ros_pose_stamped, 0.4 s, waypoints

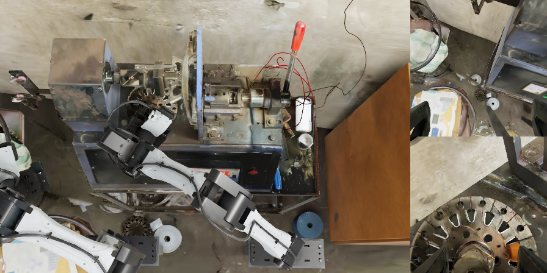R 377 140 93, 85 -23 -47, -43 -82 -37, 57. L 169 419 282, 53 18 -83, 34 -94 2, 84. Camera 6 -4 1342, 24 0 -97, 2 -100 0
right_pose: {position: {x: 0.3768, y: 0.1399, z: 0.0933}, orientation: {x: -0.807, y: 0.294, z: -0.511, w: 0.046}}
right_gripper: {position: 0.0569}
left_pose: {position: {x: 0.1691, y: 0.4190, z: 0.2824}, orientation: {x: -0.942, y: -0.167, z: -0.289, w: 0.043}}
left_gripper: {position: 0.0835}

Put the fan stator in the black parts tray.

right_pose: {position: {x: 0.3773, y: 0.1460, z: 0.0855}, orientation: {x: -0.814, y: 0.289, z: -0.500, w: 0.060}}
right_gripper: {position: 0.0437}
left_pose: {position: {x: 0.1696, y: 0.4185, z: 0.2828}, orientation: {x: -0.942, y: -0.168, z: -0.289, w: 0.043}}
left_gripper: {position: 0.0842}
